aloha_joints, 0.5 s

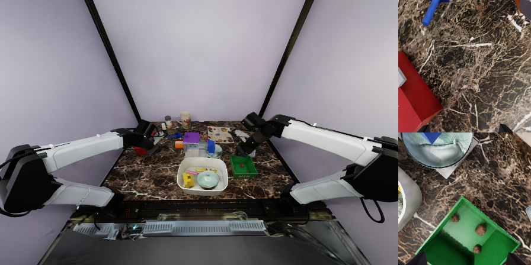R joints 39 75 67 -61 0 -1, 227 -222 168, 27 21 -94, 63 -78 1, 72. L joints -29 73 51 -37 -11 22, 292 273 129, 53 -8 -84, -64 -69 -34, 60. Camera -170 14 643, 76 -1 -65, -1 -100 0
[-0.501, 1.271, 0.894, -0.640, -0.190, 0.379, 0.65, 0.677, 1.312, 1.168, -1.065, 0.008, -0.016, 0.77]

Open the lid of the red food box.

[-0.576, 1.456, 0.782, -0.283, -0.748, 0.261, 0.63, 0.664, 1.284, 1.200, -1.065, 0.003, -0.006, 0.77]
